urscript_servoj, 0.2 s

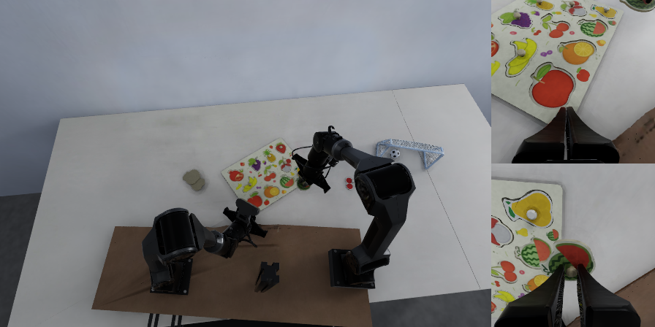R joints 14 106 -61 13 53 59, 279 -174 74, -9 14 -99, -81 -58 -1, 11. L joints -67 105 -23 -50 -39 12, 191 14 16, 61 -41 -68, -55 -83 0, 0. Camera -98 40 976, 46 -1 -89, -3 -100 -1
servoj([0.2457, 1.8422, -1.0670, 0.2322, 0.9239, 1.0339]) # right
rq_move(227) # right
servoj([-1.1733, 1.8339, -0.3993, -0.8717, -0.6804, 0.2163]) # left
rq_move(255) # left

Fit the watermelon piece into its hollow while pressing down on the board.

servoj([0.2843, 1.8748, -1.1158, 0.3163, 0.8886, 1.2429]) # right
rq_move(255) # right
servoj([-1.1736, 1.8415, -0.3930, -0.8791, -0.6441, 0.2170]) # left
